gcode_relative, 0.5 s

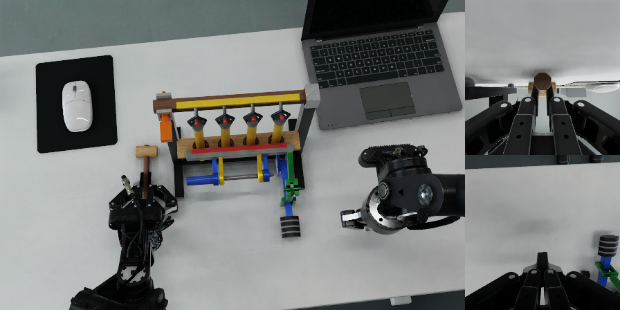R 326 -212 124, 6 -1 -100, 2 100 -1, 2. L 479 192 17, 87 -3 -49, 5 100 2, 12. Camera 93 54 1212, 33 -3 -94, -9 -100 0

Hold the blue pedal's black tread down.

T1 G91 G1 X0.0 Y0.0 Z0.0 A0.0 B0.0 C0.0 S2.7
T2 G91 G1 X0.0 Y-0.4 Z0.0 A0.0 B0.0 C0.0 S30.4
